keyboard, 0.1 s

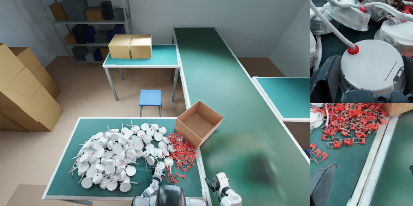R 334 927 196, -28 62 74, 94 1 34, 80. L 30 1068 298, 32 36 88, 94 0 -34, 64. Camera 1085, -1 76 65, 100 1 0

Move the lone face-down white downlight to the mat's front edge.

L> a1 r2 s2 x14
